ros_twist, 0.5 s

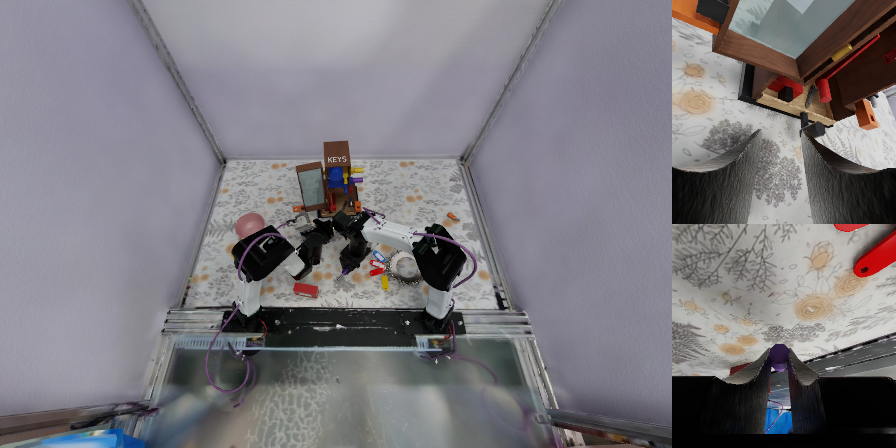R 176 -22 52, -8 7 -99, -66 -75 0, 18. L 366 68 53, 99 -7 -15, 3 -80 59, 40. Camera -173 -1 957, 51 2 -86, 1 -100 -2

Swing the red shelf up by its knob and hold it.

right_twist: {linear: {x: 0.091, y: -0.054, z: 0.017}, angular: {x: 0.23, y: -0.33, z: -0.24}}
right_gripper: {position: 0.000}
left_twist: {linear: {x: 0.000, y: 0.000, z: 0.000}, angular: {x: 0.00, y: 0.00, z: 0.00}}
left_gripper: {position: 0.040}
